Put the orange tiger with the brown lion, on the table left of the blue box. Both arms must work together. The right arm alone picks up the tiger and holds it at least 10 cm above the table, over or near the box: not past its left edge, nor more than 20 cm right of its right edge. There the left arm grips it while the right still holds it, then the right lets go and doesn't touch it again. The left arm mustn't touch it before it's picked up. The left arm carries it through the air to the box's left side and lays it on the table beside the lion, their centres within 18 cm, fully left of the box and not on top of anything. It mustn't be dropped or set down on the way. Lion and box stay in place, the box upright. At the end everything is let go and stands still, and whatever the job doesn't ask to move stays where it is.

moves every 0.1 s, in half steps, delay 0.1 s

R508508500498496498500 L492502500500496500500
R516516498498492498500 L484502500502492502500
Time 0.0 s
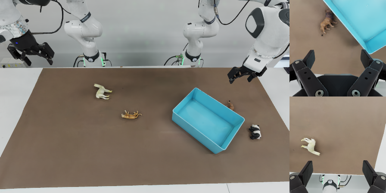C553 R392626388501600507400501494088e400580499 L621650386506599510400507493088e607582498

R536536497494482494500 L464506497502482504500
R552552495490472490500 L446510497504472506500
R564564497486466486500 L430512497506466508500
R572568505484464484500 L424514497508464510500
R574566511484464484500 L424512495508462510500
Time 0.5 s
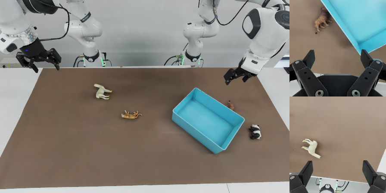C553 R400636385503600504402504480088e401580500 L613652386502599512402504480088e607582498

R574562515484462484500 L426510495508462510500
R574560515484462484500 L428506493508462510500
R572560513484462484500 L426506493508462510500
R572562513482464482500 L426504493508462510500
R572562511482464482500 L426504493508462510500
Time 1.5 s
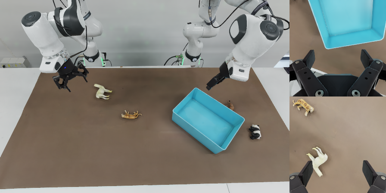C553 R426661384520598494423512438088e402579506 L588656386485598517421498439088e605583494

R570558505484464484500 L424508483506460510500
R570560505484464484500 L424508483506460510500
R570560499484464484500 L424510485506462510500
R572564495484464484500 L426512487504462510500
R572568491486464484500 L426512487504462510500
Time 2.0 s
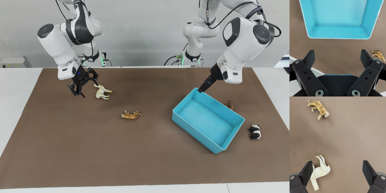C553 R439672385530595492440512421088e403579505 L575658384477596516437497423088e603584492

R572570487486464484500 L426514491504460510500
R572570485486464486500 L426514493506460510500
R572570483486464486500 L424514495506460510500
R574570485484464486500 L426514495506460510500
R574570485484464486500 L426514495506462510500
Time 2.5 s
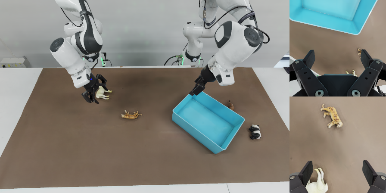C553 R452684385539592493460510409088e406580498 L563660383469594512456497410088e602584492

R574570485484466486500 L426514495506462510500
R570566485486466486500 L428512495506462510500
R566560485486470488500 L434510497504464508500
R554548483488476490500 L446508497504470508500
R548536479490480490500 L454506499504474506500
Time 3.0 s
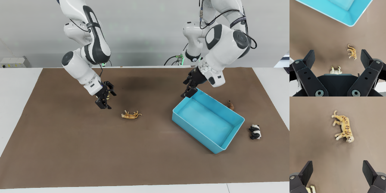C553 R464696385546588496480506402088e409582490 L551662382463593508475499403088e601584492

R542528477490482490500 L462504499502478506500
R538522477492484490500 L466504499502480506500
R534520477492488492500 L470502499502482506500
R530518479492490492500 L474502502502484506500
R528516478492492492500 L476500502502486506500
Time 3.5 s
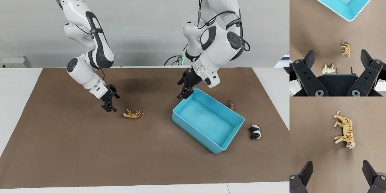C553 R469701385550587498490503401088e411584486 L546664381461592506485500401088e600584493

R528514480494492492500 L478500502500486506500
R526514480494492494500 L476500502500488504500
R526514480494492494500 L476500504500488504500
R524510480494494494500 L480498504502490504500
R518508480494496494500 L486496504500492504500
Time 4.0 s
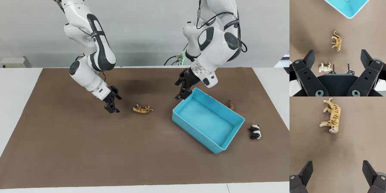C553 R472703385551586499494502400088e412585484 L543664381460591505489500401088e599584493

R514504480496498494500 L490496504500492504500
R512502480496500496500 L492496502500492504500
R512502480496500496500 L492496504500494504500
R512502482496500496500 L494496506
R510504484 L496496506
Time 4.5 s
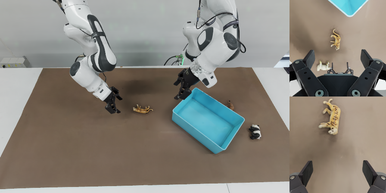C553 R473703384552585498495501400088e413586483 L542664380458591504491500400088e599584493

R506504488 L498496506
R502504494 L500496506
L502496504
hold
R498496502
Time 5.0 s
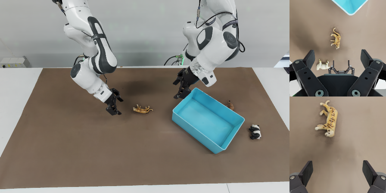C553 R474704382553585498495500400088e413586481 L542664381458591503492500400088e599584494

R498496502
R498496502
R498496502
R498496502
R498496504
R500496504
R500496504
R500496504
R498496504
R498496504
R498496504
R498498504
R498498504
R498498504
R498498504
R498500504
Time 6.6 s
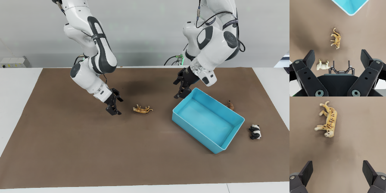C553 R474704382553585497495500400088e413586481 L542664381458591503492500400088e599584494

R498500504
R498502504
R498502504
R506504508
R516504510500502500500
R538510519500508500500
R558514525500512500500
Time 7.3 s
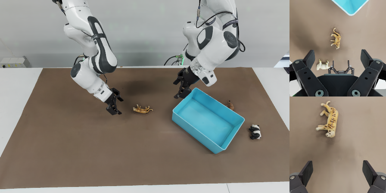C553 R475704383553585498495500400088e414586482 L542664381458591503492500400088e599584494

R572522527500516500500
R578528529500518500500
R574534521500520500500
R566540513500518502500
R552538505502516502500
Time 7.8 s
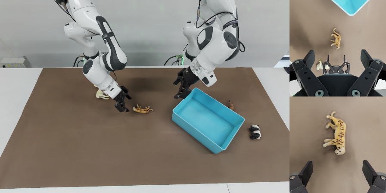C553 R487707389553584493488499401088e416586483 L542664381458591504492500400088e599584494

R542542495502514502500
R536544489502512500500
R532544485502510500500
R532542485502508500500
R532538483502506500500
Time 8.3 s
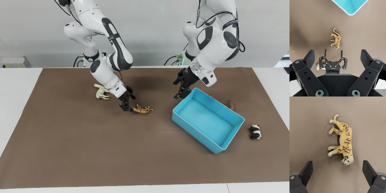C553 R491712392552585491484500401088e419587481 L542664381458591503492500400088e599584494

R534532481500506500500
R534530477
R534530477
R534530477
R530528477
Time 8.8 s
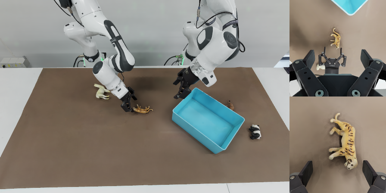C553 R493714392552585491483500401088e420589480 L542664381458591503492500400088e599584494

R526524474
R524520476
R524518476
R522516476
R522516476
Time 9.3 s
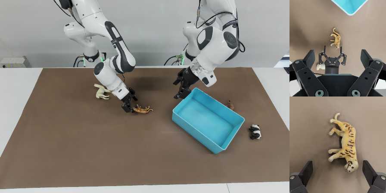C553 R494715392552585491483500401088e421589479 L542664381458591503492500400088e599584494

R520518480
R514516486
R508510492
R502502496
R498494500
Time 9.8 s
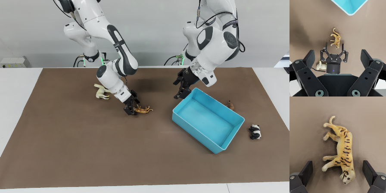C553 R497719389552585490481500402088e423592475 L542664381458591503492500400088e599584494

R496492502
R494492504
R494494506
R496494506
R496494508
R496494508
R496494506
R496494506
R496494508
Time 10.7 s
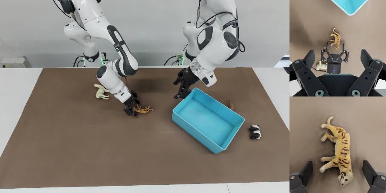C553 R497718388552585490481500402088e423592475 L542664381458591503492500400088e599584494

R496498508
R496500508
R498500506
hold
hold
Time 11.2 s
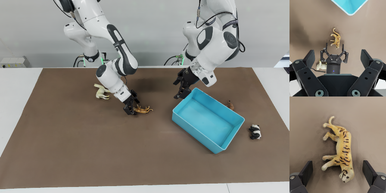C553 R496717389552585490481500402088e423591476 L542664381458591503492500400088e599584494

hold
hold
R500500498500500500460
R500500498500500500460
R500500498500500500460
R500500498500500500460
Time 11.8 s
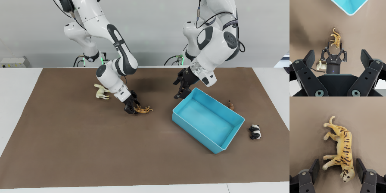C553 R496717389552585490481500402051e423591476 L542664381458591503492500400088e599584494

R500500498500500500460
R500500498500500500460
R502500498500500500460
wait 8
R502484498
R502468498
R508430498500496500490
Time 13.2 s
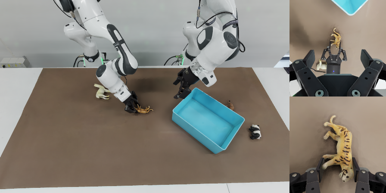C553 R497716389552585490480500402051e422590477 L542664381458591504492500400088e599584494

R512398498500494504490
R524374498500492504490
R532364499498490506490
R544370499498490506490
R550382495498490506490
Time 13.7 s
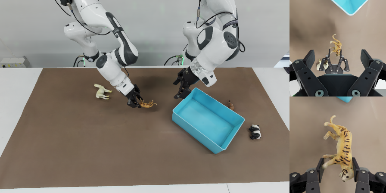C553 R503695388552585493485501401051e420587484 L542664381458591504492500400088e599584494

R560398491500490506490
R566412487500490506490
R568432481500492506490
R570446479500494506490
R556474477498494506490
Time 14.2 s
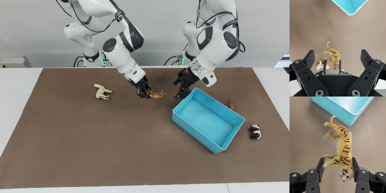C553 R515675389550586496490501400051e420585487 L542664381458591504492500400088e599584494

R544498475498496506490
R532516473
R520522474
R514522478
R510518480
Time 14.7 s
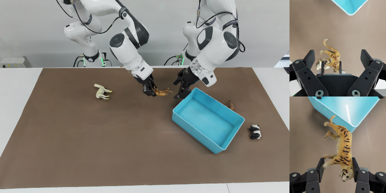C553 R520672388549587496491500400051e422586486 L542664381458591504492500400088e599584494

R508514482
R506514484
R506514484
R506514486
R506510488
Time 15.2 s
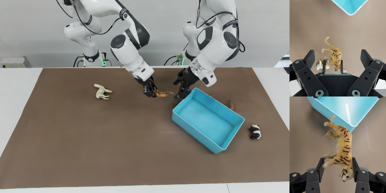C553 R520673387548587496492500400051e422587484 L542664381458591504492500400088e599584494

R504506492
hold
hold
R498496504
R498496504
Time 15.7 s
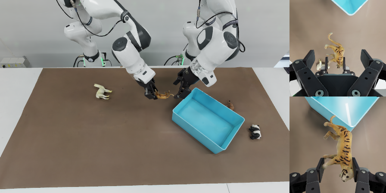C553 R521675385548588496492500400051e423588483 L542664381458591504492500400088e599584494

R498498504
R496498504
R496498504
R496498504
R496498504
R496498504
R496498504
R496498504
R496498504
R496498504
R496498504
R496498504
R496500504
R496502504
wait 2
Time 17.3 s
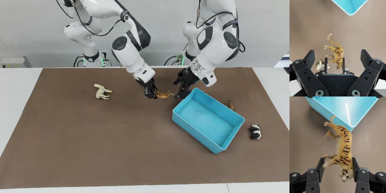C553 R521674386548588496492500400051e423588483 L542664381458591504492500400088e599584494

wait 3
L492502500
L484502502
L462508503
L444516503
L434526501500500500500
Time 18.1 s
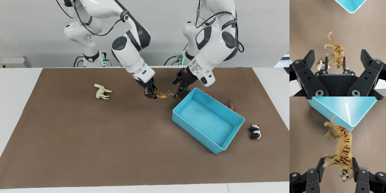C553 R521674386548588496492500400051e423588483 L539664383458591504490500401088e599584493

L434536495
L444540487
L456544483
L466544483498496500500
L472540484
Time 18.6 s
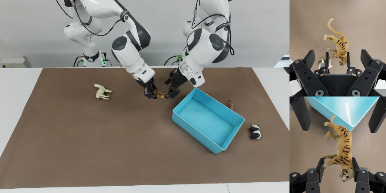C553 R521674386548588496492500400051e423588483 L530668384458591506488500401088e597585492

L476536486
L478532488
L480528490
L482530490498494500500
L482532492498494500500
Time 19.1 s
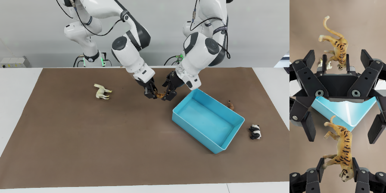C553 R521674386548588496492500400051e423588483 L528671383458591506487500401088e596585490

L484530492498494500500
L486526490498494500500
L486522490498494500500
L488518490498494500500
L488516490498494500500
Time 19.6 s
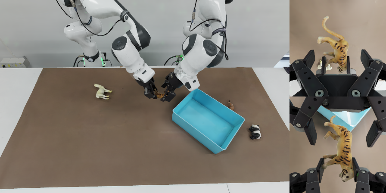C553 R521674386548588496492499400051e423588483 L527673384458591506487500401088e596586489

L490516490498494500500
L492516492
L496512496
L500506496
hold
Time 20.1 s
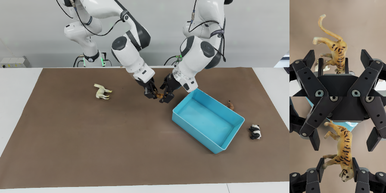C553 R521674386548588496492499400051e423588483 L525675382458591504490499401088e595586489

L504496498
L504496500
L504496500
L504496500
L502496500
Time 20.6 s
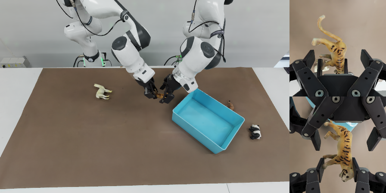C553 R521674386548588496492499400051e423588483 L526675382458591504490499400088e595586488

hold
hold
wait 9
L502500504502500500460
L502500504502500500460
L502500504502500500460
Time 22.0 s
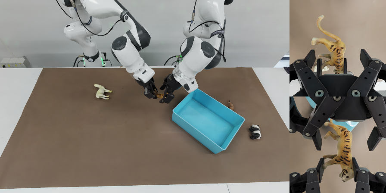C553 R521674386548588496492499400051e423588483 L526675382458591503490499401068e596586488

L502500504502500500460
L502500502500500500460
L500498502500500500460
L500498500500500500471
L500500500500500500471
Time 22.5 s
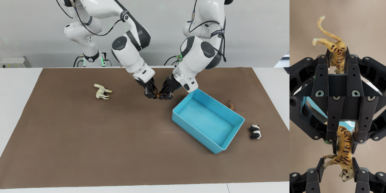C553 R521674386548588496492499400051e423588483 L526675382458591504490500401028e596586489

L498500500500500500472
hold
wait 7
R500500498502500500537
R500500498502500500537
R500500498502500500537
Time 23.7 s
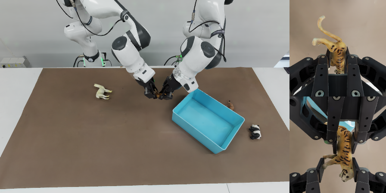C553 R521674386548588495492499400061e423588483 L526675382458591504490500401027e596586489

R502500500502500500527
R504502504502498500514
R506504506
R504504506
R504504502
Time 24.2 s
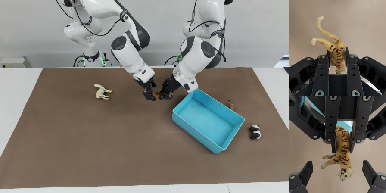C553 R521674386548588496492500400088e423588483 L526675382458591504490500401027e596586489

R504502500
hold
hold
hold
hold
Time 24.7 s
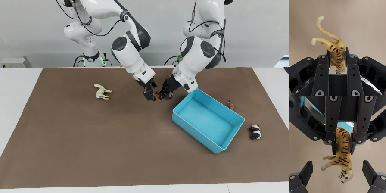C553 R521674386548588496492500400088e423588483 L526675382458591504490500401027e596586489

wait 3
R494488502 L510500498
R488478502 L520500498
R474452504 L546502499
R458430505 L570504499
R454434507 L568504503
R444422511 L580504511
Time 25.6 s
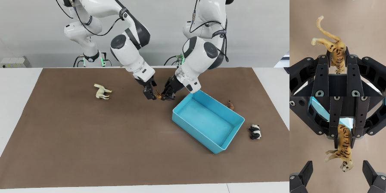C553 R520670385549587497493501400088e422588483 L530675381459591503491500400027e596586489

R440418515 L586504519
R450436515 L568502521
R456448513 L574502523
R462462511 L580502525
R470478509 L590506528
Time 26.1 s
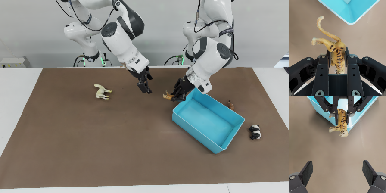C553 R514658386549587497493500400088e419585488 L543676380460592503491500400027e599585491

R474486508 L600506528
R478492508 L599506530
R478494508 L597504530
R480494508 L593504530500504504490
R482496508 L591504530
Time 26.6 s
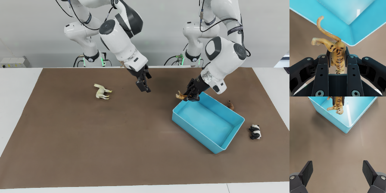C553 R512656386549587497493501400088e418584489 L563677382461592504491500400027e602583494

R488500510 L591506530
R492504508 L591508530
R496506504 L593508532
R498504500 L593510532
R500504496 L593510532500504502490
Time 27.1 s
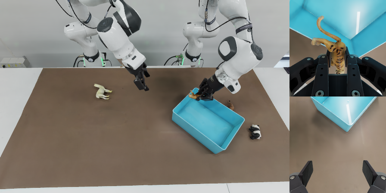C553 R511655387548587497493501400088e417583491 L580678384461592504491500400027e605583496

R502502494 L593510532
R502500494 L593510532
R502500494 L595512532
R502500494 L595512532
R502500496 L595514532
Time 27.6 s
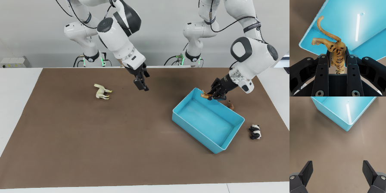C553 R510655387548587497492500400088e416583491 L597680386460592504492501400027e608583497

R502502496 L595514530498506500490
L593516530498506500490
L594520528500506500490
L592522528
L592526526
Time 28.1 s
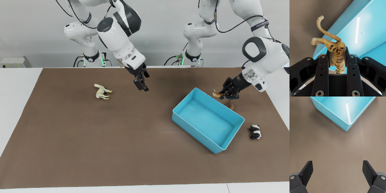C553 R510655387548588496493500400088e416583491 L615682389461592503492500400027e611583497

L594530522500506500490
L594534520500506500490
L594534518500506500490
L594536516502506500490
L594536512502506500490
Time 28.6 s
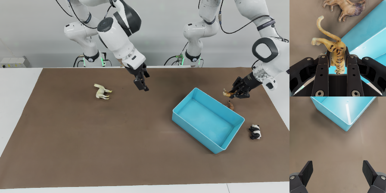C553 R510655387548588496493500400088e417583491 L631686393463593503492500400027e614583496

L594536510502508500490
L594538508502508502490
L594542508502508502490
L594546508502506502490
L592550508502506502490
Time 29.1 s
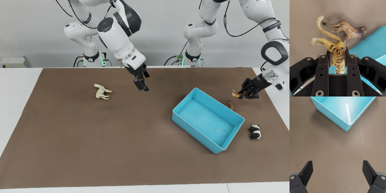C553 R510656387548588496493500400088e417583491 L648691395463593503492500400027e618585491

L590554508502506502490
L586562507500508502490
L582568505500508502490
L570576503500506502490
L558576499
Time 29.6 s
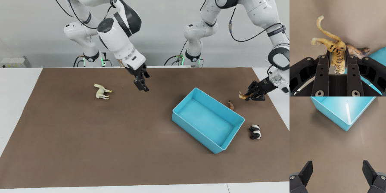C553 R511656387548588496493500400088e417583491 L662700398463593505491502400027e623589485

L544568495
L530562491496504502490
L522554488494504502490
L516548488494504502490
L514542488494502504490
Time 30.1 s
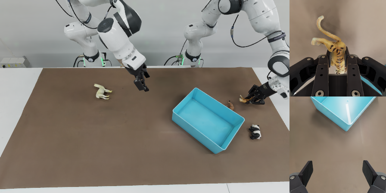C553 R511656387548588496493500400088e417583491 L667709399465593507490503401027e626592480

L510538490494502504490
L510534488494502504490
L508532488492502506490
L508532488492502506490
L506534488492502506490
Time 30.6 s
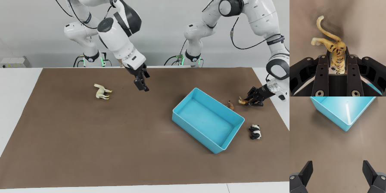C553 R511656387548588496493500400088e417583491 L667714399465593507490504401027e626594478

L506530488492502506490
L506524488492500504490
L504518488492500504490
L504516490494500504490
L502514490494500506490
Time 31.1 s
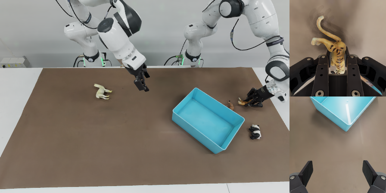C553 R511656387548588496493500400088e417583490 L668716399465593507490504401027e627595477

L502514490494502506490
L504514492494502504490
L504510494
L502506494
L500502494
